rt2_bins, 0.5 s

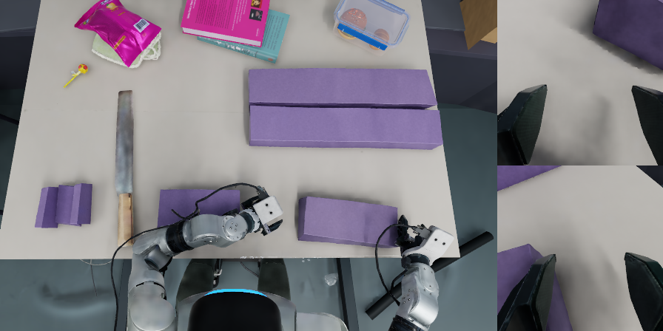R 207 -439 60, 81 -28 -51, -40 -90 -15, 48. L 235 -89 36, 35 -66 -66, -88 -47 1, 61. Camera 151 7 854, 24 -4 -97, 2 -100 4

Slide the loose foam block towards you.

0 126 126 124 112 124 194 107 128 128 128 128 127 127 65
